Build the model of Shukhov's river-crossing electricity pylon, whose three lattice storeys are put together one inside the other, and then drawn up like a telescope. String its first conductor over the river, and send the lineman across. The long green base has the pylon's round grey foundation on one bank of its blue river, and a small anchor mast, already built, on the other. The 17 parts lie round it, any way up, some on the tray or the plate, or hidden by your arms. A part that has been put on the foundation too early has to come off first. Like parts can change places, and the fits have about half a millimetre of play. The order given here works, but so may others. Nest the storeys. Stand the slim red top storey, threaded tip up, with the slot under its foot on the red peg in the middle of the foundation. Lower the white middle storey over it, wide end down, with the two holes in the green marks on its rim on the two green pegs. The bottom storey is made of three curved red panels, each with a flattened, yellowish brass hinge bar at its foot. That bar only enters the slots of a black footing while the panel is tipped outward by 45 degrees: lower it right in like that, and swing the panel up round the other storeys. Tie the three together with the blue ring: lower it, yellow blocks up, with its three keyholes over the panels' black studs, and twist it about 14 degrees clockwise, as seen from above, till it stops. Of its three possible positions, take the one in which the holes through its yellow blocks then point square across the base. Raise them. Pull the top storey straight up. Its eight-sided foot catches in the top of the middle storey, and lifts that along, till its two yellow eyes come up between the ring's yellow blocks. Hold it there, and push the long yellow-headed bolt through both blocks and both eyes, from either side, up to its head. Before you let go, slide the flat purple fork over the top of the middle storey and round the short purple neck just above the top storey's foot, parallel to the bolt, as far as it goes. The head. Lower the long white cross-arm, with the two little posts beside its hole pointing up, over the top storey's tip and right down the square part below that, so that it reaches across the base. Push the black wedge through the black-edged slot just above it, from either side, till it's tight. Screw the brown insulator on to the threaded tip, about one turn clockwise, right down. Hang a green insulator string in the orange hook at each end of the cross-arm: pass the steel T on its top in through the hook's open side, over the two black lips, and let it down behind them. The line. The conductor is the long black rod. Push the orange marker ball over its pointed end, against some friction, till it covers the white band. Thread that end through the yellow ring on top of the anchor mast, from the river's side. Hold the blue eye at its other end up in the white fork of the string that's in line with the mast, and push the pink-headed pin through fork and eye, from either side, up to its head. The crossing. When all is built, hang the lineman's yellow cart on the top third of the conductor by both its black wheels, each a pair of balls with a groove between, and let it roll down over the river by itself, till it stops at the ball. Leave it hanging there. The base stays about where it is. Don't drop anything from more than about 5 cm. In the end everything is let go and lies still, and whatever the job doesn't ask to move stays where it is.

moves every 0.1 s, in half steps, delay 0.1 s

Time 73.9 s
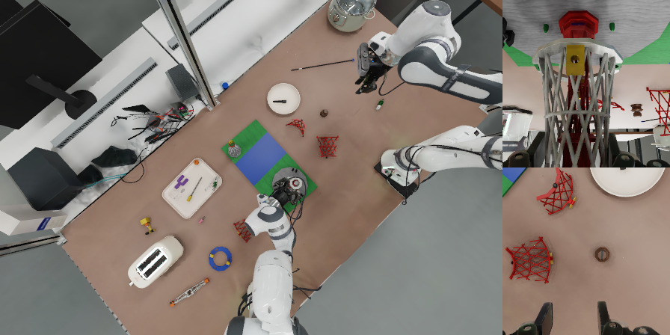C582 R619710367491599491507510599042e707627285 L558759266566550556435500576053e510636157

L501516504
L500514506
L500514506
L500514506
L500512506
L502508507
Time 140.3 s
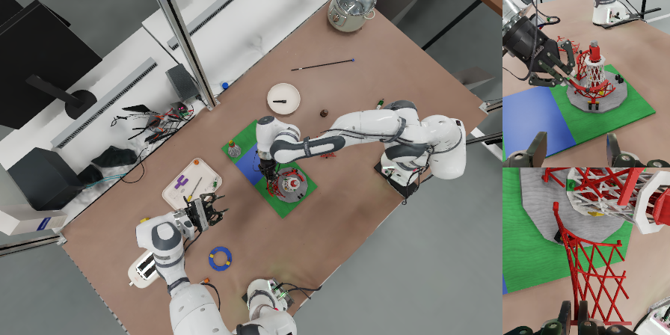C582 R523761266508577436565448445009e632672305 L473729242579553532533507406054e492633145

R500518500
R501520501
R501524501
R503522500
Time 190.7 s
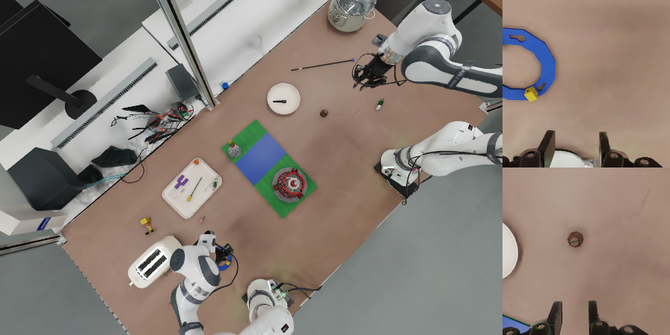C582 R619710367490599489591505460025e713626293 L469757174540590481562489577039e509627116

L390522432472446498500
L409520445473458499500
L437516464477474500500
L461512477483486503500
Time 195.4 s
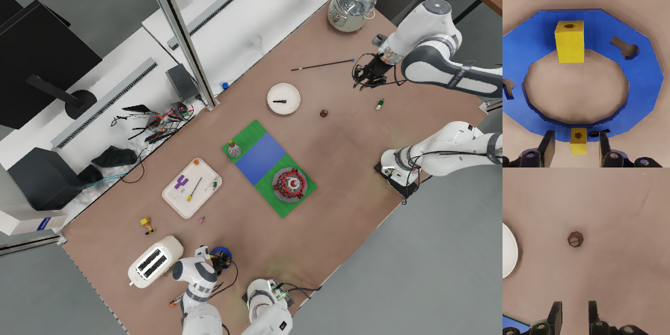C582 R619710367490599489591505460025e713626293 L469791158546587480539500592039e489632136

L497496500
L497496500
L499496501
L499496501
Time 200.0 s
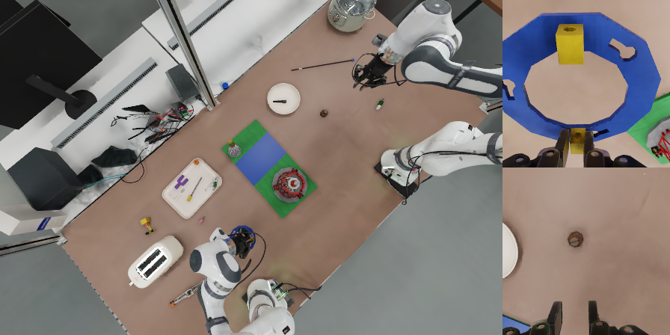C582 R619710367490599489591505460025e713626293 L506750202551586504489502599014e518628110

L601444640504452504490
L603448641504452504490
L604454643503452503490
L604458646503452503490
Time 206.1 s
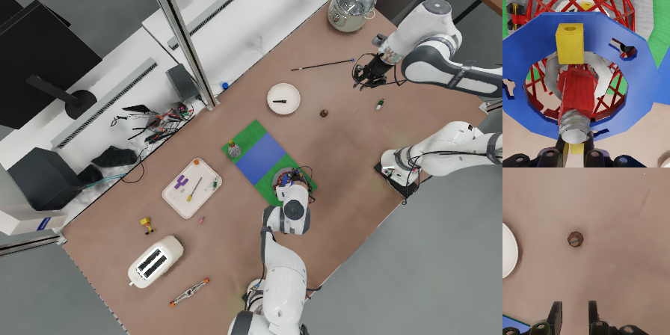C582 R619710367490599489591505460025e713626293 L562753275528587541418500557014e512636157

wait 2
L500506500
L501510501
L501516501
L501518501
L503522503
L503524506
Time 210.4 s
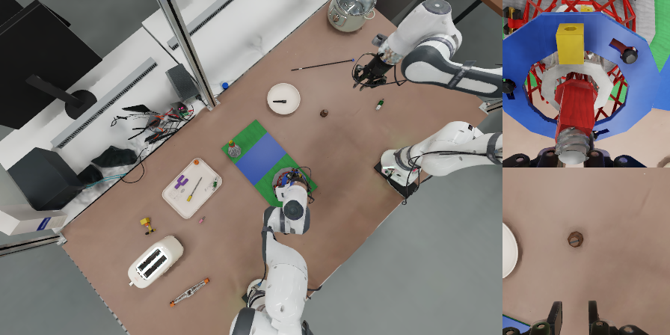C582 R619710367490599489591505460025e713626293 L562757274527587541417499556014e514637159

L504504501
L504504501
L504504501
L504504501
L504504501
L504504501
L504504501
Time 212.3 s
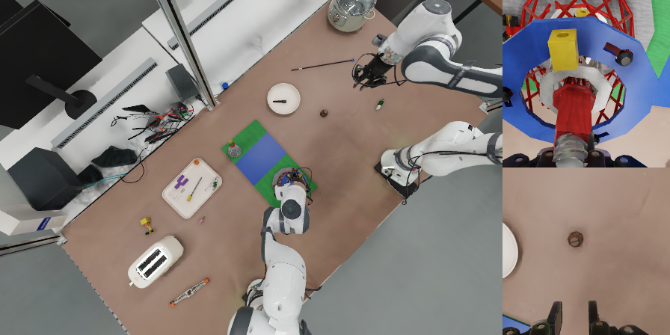C582 R619710367490599489591505460025e713626293 L562758274530587539422498563015e512637159

L511496503497516497500
L511496503497514497500
L513498501497514497500
L513498501500514497500
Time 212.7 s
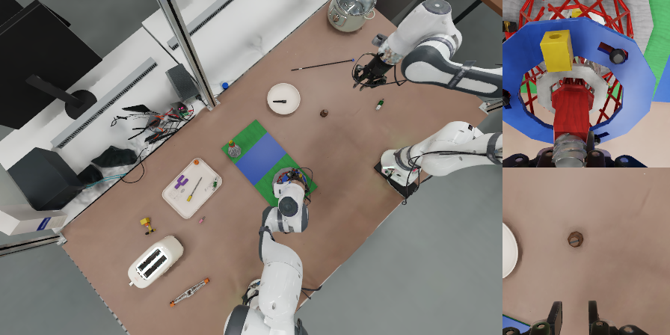C582 R619710367490599489591505460025e713626293 L562757274533587537426499568015e510638160

L514498500500514497500
L514498500499512499500
L514498500497510497500
L514498500497508497500
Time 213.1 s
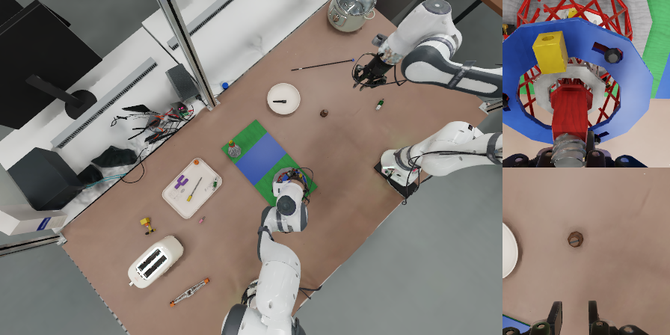C582 R619710367490599489591505460025e713626293 L562757274534587536429499571015e508638160

L514498500497506497500
L514498500499506499500
L514498500
L514498500
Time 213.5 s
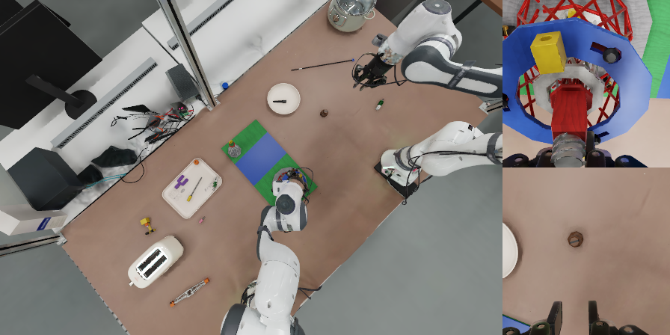C582 R619710367490599489591505460025e713626293 L562757273535587535430499572016e508638161

L514498500
L514498500
L513498501499496499500
L511498503499488499500
L510498504499480499500
L510498504499474499500
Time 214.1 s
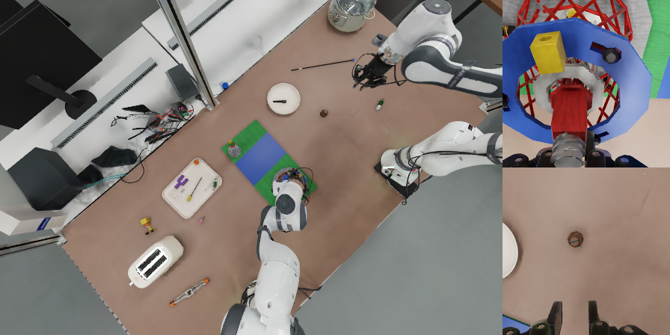C582 R619710367490599489591505460025e713626293 L562757274535587535429500570015e509638160

L507498504500470500500
L506498506503470500500
L506498506503484500500
L506498503504500501500
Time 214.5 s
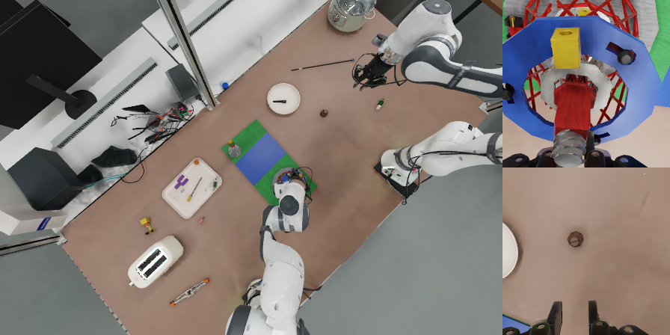C582 R619710367490599489591505460025e713626293 L563757274531588537422502562015e511638160

L506498503504510501500
L506498503503518500500
L507498501503518500500
L508498500501516499500
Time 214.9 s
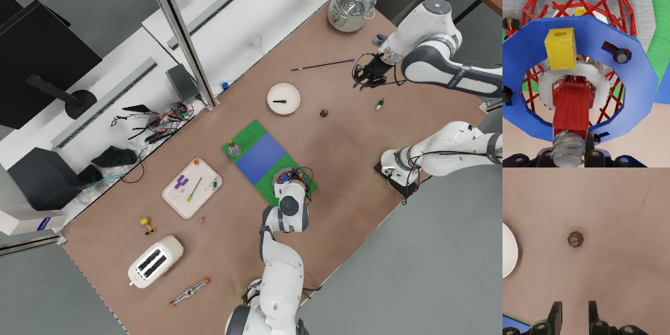C582 R619710367490599489591505460025e713626293 L563757274533587536427500568015e510638160

L511498500500514497500
L511498500500512497500
L511498500500510497500
L511498500499506499500
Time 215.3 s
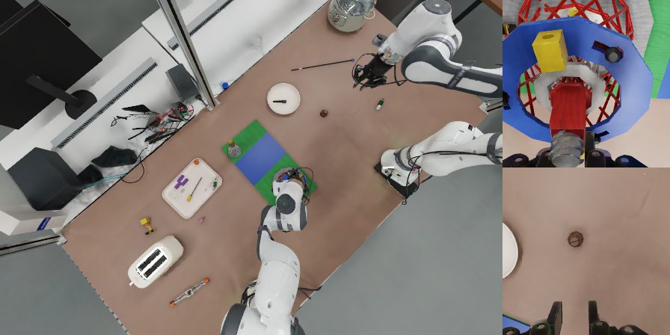C582 R619710367490599489591505460025e713626293 L563757274535587534430500572015e508638161

L511498500
L511498500
L513498501
L513498501
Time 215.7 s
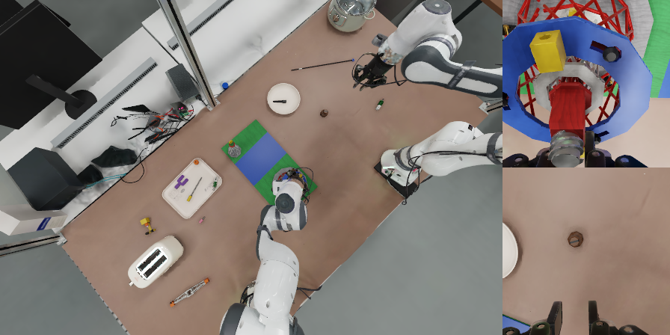C582 R619710367490599489591505460025e713626293 L562757274536587534431500572016e507638161

L513498501
L513498501
L510498501500494500507
L509498503500486500507
L506498503500480500507
L500498506500472500500
L500498506503478500500
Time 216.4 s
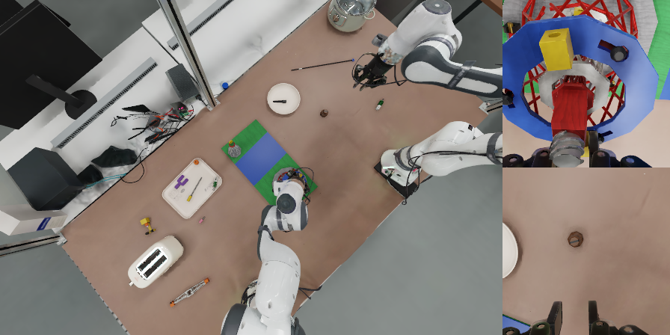C582 R619710367490599489591505460025e713626293 L563757273535587534427502569022e509638160

L497500506504484501500
L496500504497488509500
L496500504488488516500
L496500504481488520500
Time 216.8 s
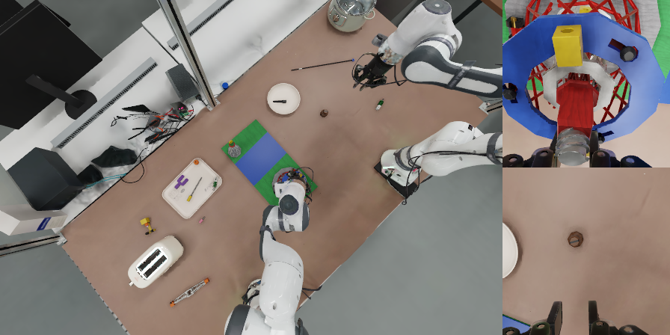C582 R619710367490599489591505460025e713626293 L564757274531589535424501565022e511638160

L494500506475490523500
L493500504475490523500
L493498507473490524500
L493498510475490523500
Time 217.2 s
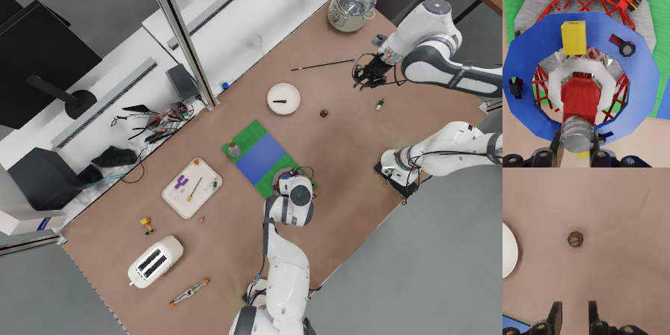C582 R619710367490599489591505460025e713626293 L563757273521595522423501564023e516638161

L495498511476490522500e537518522
L495498511485490516500e533514515
L496498513493490513500
L495498511499490507500
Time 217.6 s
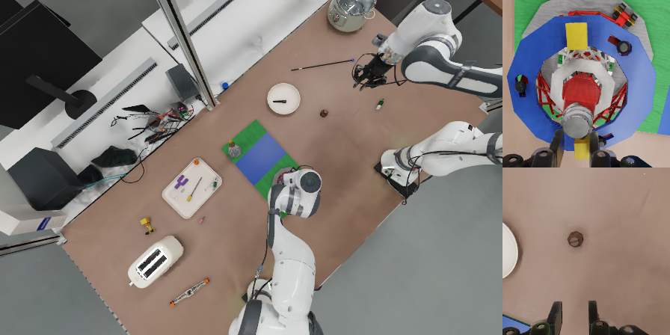C582 R619710367490599489591505460025e713626293 L564758273513598512423502564023e519640163

L492496511501490504500
L489492511501490504500
L489492511501490504500
L489492511503492503500
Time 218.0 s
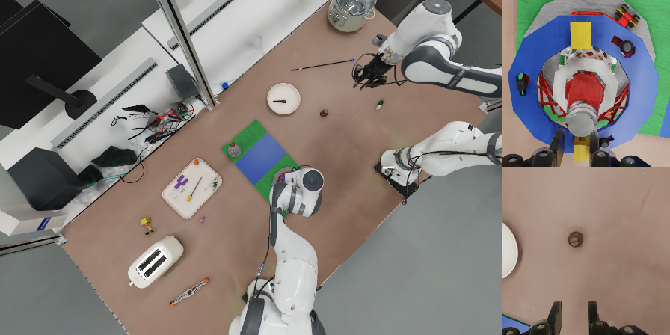C582 R619710367490599489591505460025e713626293 L564758273512599511422503563023e520641164

L489492511504494504500
L490492510
L490492507
L490494507
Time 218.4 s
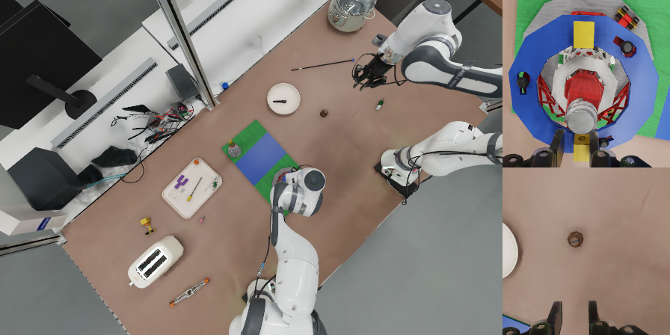C582 R619710367490599489591505460025e713626293 L564758273511599512420501561022e521641163

L492494506
L492494506
L492494506503508500492
L490494507503516500492
L490494507503522500492
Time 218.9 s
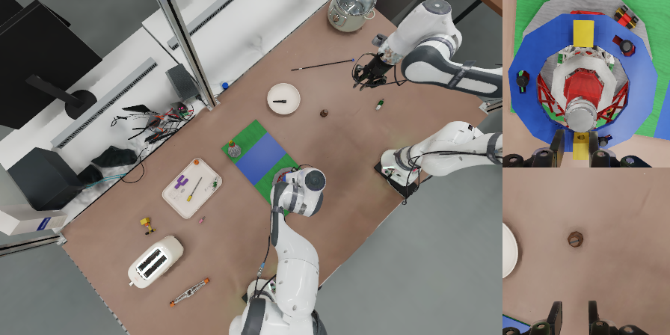C582 R619710367490599489591505460025e713626293 L563758274510599513421500561015e521641164

L496494504503526500500
L499496501501524499500
L500496500501522499500
L501496499500522497500e501498496
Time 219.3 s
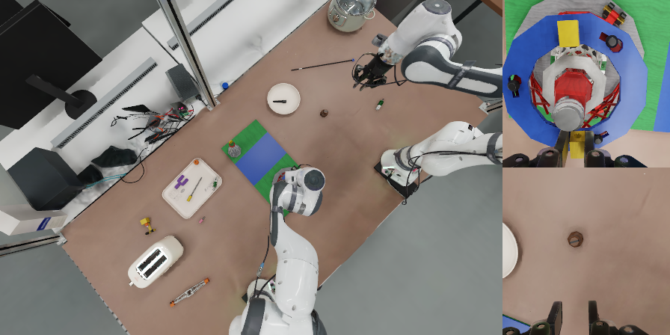C582 R619710367490599489591505460025e713626293 L563757274510599513427499568015e521641164

L501496499500522497500e501498496
L501496499500518497500
L501494499501512496500
L500494500500510494500
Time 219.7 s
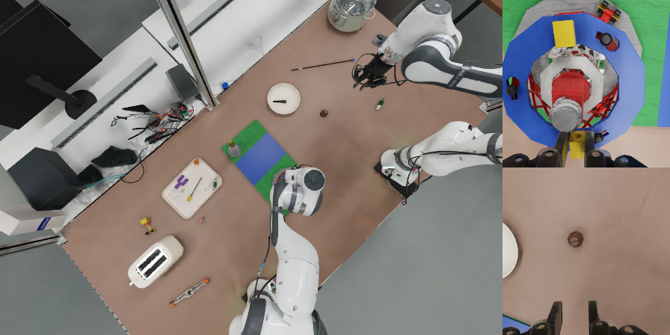C582 R619710367490599489591505460025e713626293 L563758274510599512431498572015e521641163

L500494500500508494500
L500494500500508494500
L500494500500506497500
L499494499
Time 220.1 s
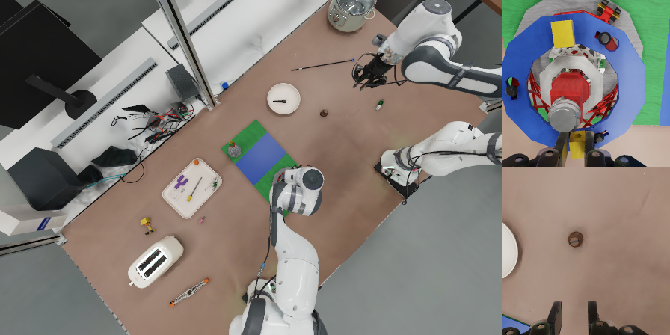C582 R619710367490599489591505460025e713626293 L563758274512599512432500573015e521641163

L499494499
L499494499
L499494499501508499500
L500494497501512499500
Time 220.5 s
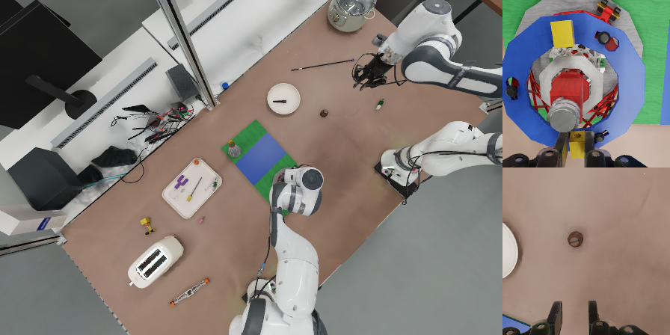C582 R619710367490599489591505460025e713626293 L563758274512599512433500574015e521641164

L501496496500516500500
L501496496500518500500
L503494494500518500500
L503494494501518499500
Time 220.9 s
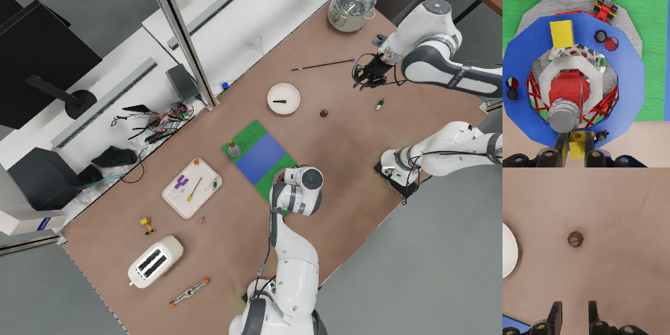C582 R619710367490599489591505460025e713626293 L564758273513599511438499578015e521641163

L503494494501518499500
L503494494501518499500
L501494496501514499500
L501494496501510499500
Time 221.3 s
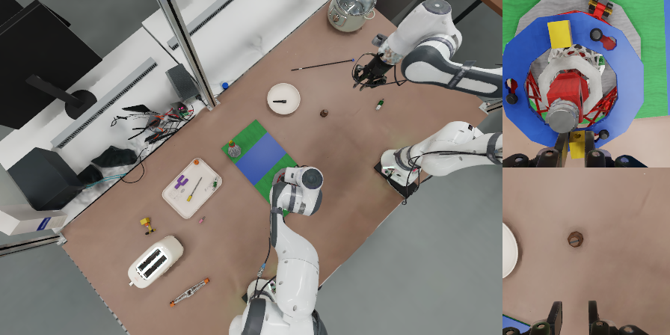C582 R619710367490599489591505460025e713626293 L564758273513599510443499582015e521641163

L501494499501508499500
L501494499501506499500
L501494499501506499500
L501494499501506499500
L501494499501506499500
L501494499501506499500
L497494500501504499529
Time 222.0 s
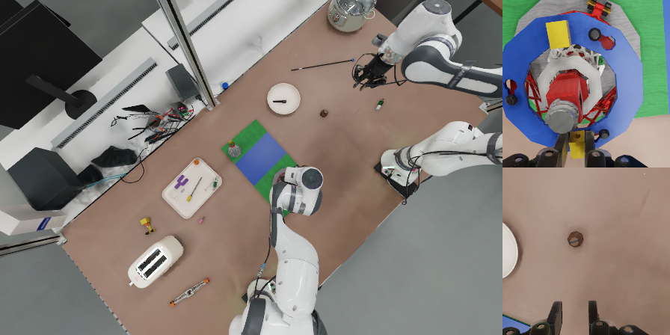C582 R619710367490599489591505460025e713626293 L564758273513599510444499583015e521641163

L493496504501500501529
L493496504501500501528
L499498501500500500518
L492478506503498500506
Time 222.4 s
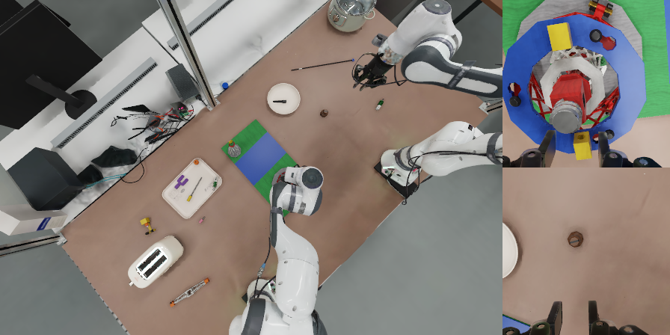C582 R619710367490599489591505460025e713626293 L564757273513599509444500583044e520641163

L490462502
L497448492
L500436480
L491418469
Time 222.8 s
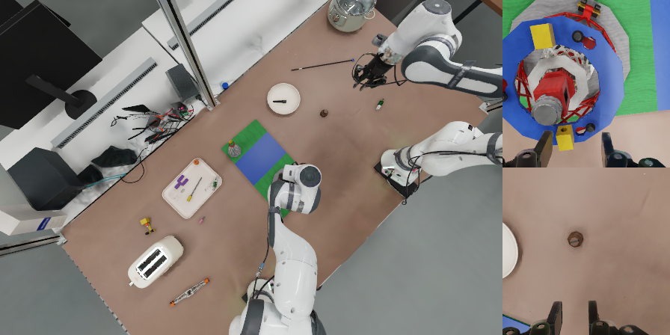C582 R619710367490599489591505460025e713626293 L562752276513598511443498582044e520640162

L484404462
L450404448499498501488
L420410436496496501488
L387424427496492501488
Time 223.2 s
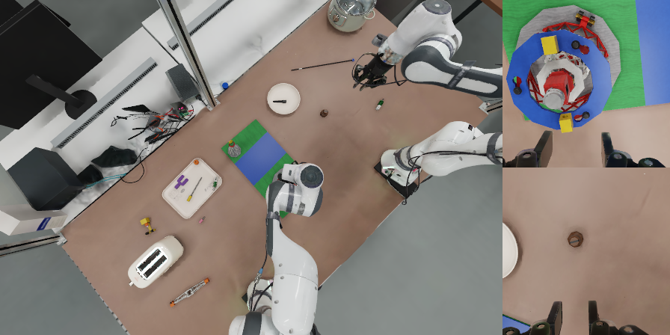C582 R619710367490599489591505460025e713626293 L556739274512599512443497582033e517636155

L369438417496492501500
L360452414496490501500
L357458414496490501500
L357468420496490501500
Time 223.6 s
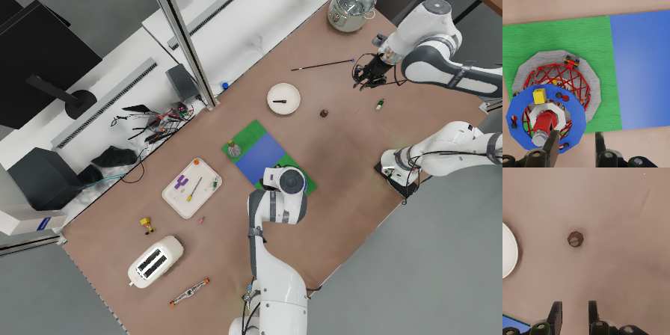C582 R619710367490599489591505460025e713626293 L532730268509599511439497579032e513631145

L359474427496492501500
L356482436496492501500
L356490444496492501500
L355498451496492501500
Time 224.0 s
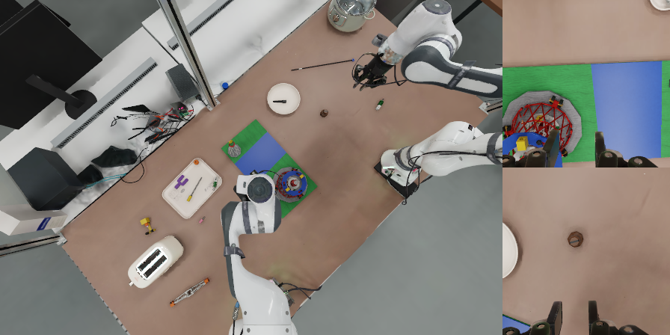C582 R619710367490599489591505460025e713626293 L507726262507599510435497576032e509629138

L355504457494492503500
L357514464494494503500
L355518471493494504500
L354528484493494504500
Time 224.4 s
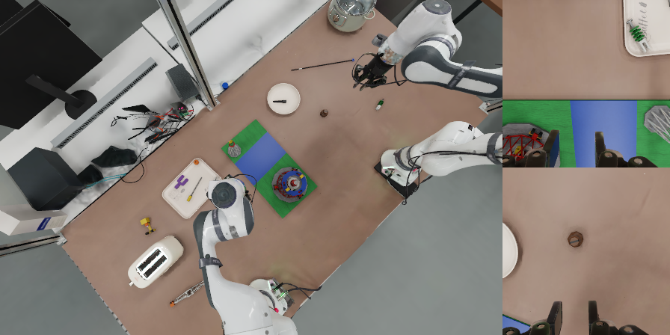C582 R619710367490599489591505460025e713626293 L485726258506599509432497574032e506629137

L351538495492494506500
L350550508490494507500
L350558516490496507500
L353568525490496507500
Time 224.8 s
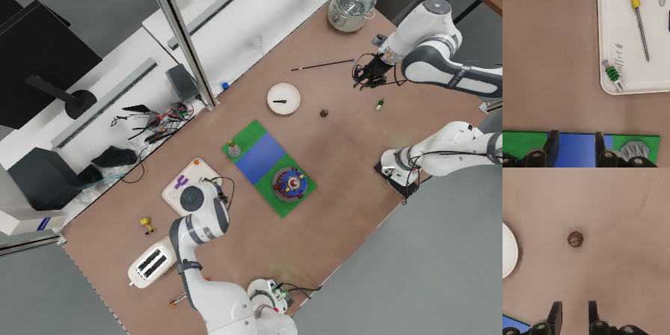C582 R619710367490599489591505460025e713626293 L458731255503600507429497570032e501631143

L355574529490496507500
L358582535490496507500
L359586542492496506500
L362594547493496504500
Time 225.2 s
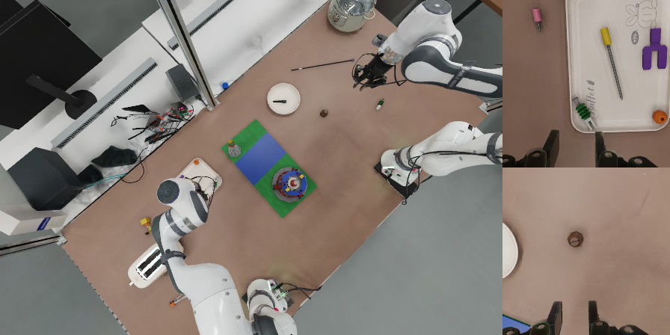C582 R619710367490599489591505460025e713626293 L435741257499600503427498569032e494638156

L366598552494496503500
L372606557494496503500
L378610563494494500500
L392606562494496500500
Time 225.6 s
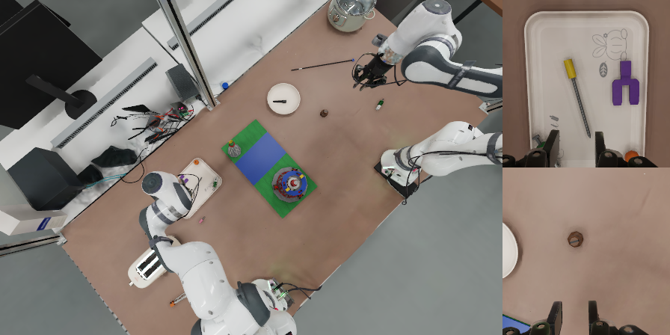C582 R619710367490599489591505460025e713626293 L414755261496600499426498567032e485650169

L406602559496496499500
L430584552
L448568545499496496500
L472540534
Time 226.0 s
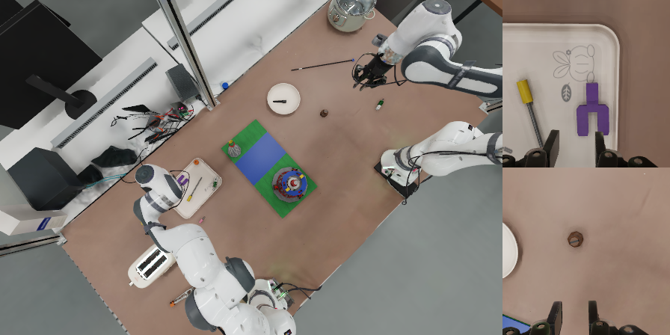C582 R619710367490599489591505460025e713626293 L401767266494600496425498567032e477663178

L492520526500498494500
L505508518503498494500
L513504513503498494500
L514504508501498493500
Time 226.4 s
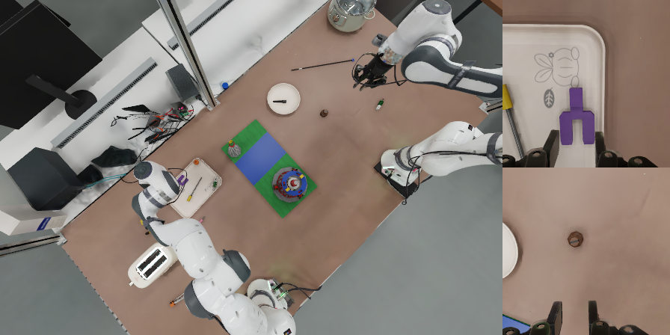C582 R619710367490599489591505460025e713626293 L397770269493600495425498566032e474670181

L514506505501498493500
L513506507501498493500
L509506506
L503506503
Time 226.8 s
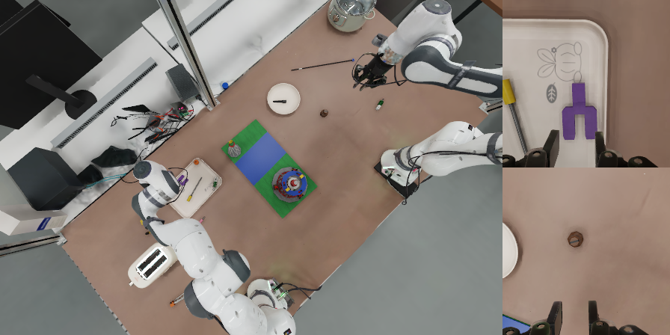C582 R619710367490599489591505460025e713626293 L399770270496600496425500566032e474671181

L499504501
hold
hold
hold
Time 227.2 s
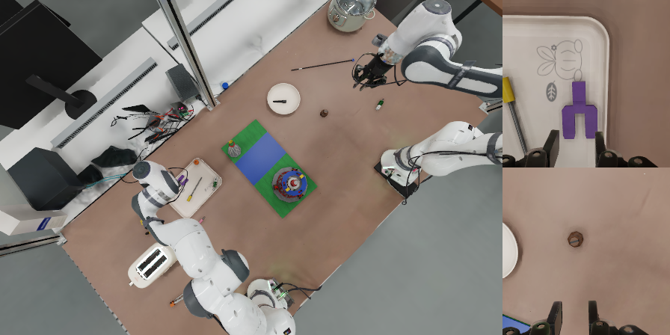C582 R619710367490599489591505460025e713626293 L398771270497600496425500566032e473671181

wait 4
L491520483
L481540471500498503500
L473564459
L468574455
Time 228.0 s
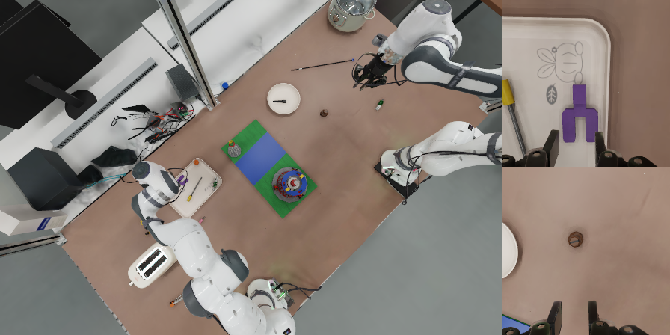C582 R619710367490599489591505460025e713626293 L397774268497600495424501565032e472672181

L474566461
L483556472
L493546485
L498538493
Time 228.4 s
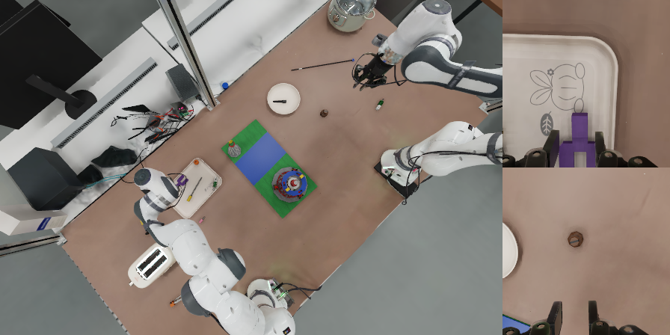C582 R619710367490599489591505460025e713626293 L393784263497600494424501564032e470675181

L500532497
L500528497
L499524499
L497524497
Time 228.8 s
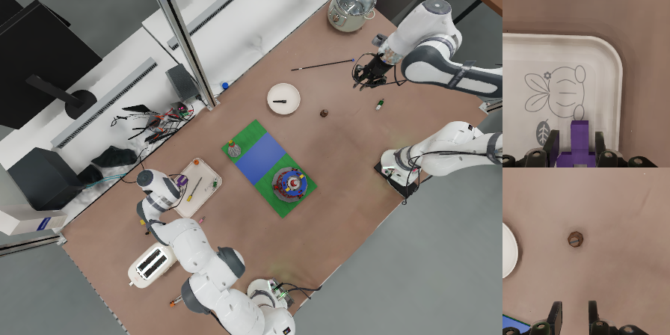C582 R619710367490599489591505460025e713626293 L393788263497600494424501564032e470676182

L499518499
L499518499
L499520499
L499518499
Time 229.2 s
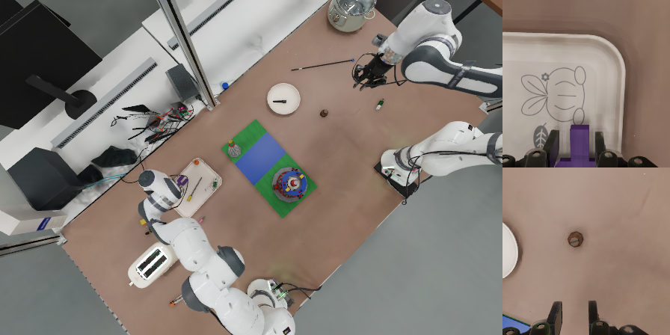C582 R619710367490599489591505460025e713626293 L393790262496600494424501564032e470677182

L499514499
L499508499
L497504500
hold
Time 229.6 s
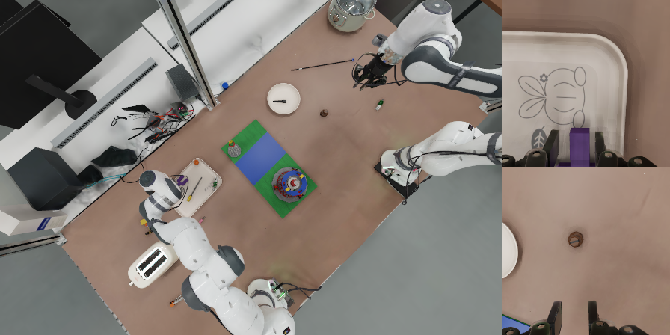C582 R619710367490599489591505460025e713626293 L393792262496600494424501565032e469678183

hold
L503502497
L504500496
L506496497
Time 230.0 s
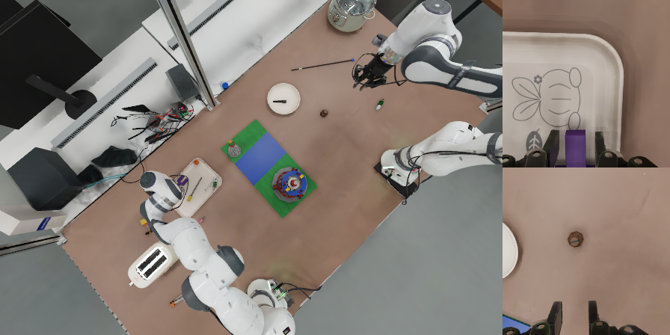C582 R619710367490599489591505460025e713626293 L392793263495600496424499565032e469678183

L506494497
L504492499
L503492497
L503494497
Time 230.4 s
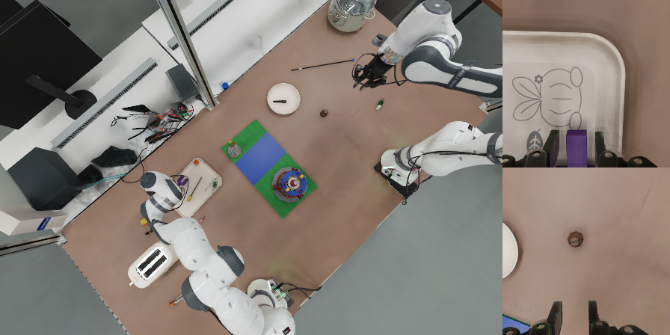C582 R619710367490599489591505460025e713626293 L393793263495600496424499565032e469678182

L503496497
hold
hold
hold
